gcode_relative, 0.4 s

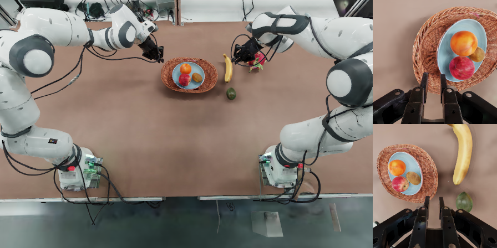R 483 -304 217, 1 47 -88, -14 -87 -47, 16. L 529 101 169, -4 -43 -90, -10 -90 43, 17. Camera -233 -20 1101, 37 -2 -93, -2 -100 1

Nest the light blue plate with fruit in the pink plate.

M2
